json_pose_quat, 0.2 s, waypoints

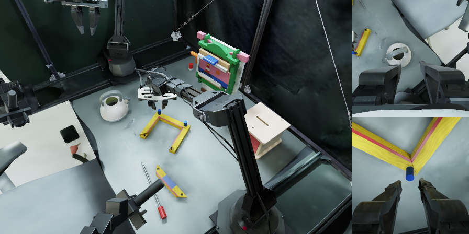R -4 79 71, 13 23 -97, -85 52 1, 23. L -150 303 362, -34 -34 -88, -76 64 4, 28. Camera -311 -529 794, 35 55 -76, 84 -55 -1
{"right": {"position": [-0.004, 0.079, 0.071], "rotation": [0.112, -0.483, 0.866, 0.069], "gripper": 0.023}, "left": {"position": [-0.150, 0.303, 0.362], "rotation": [0.232, 0.414, -0.876, 0.085], "gripper": 0.028}}

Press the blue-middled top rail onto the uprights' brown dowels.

{"right": {"position": [-0.013, 0.070, 0.103], "rotation": [0.098, -0.500, 0.859, 0.053], "gripper": 0.030}}
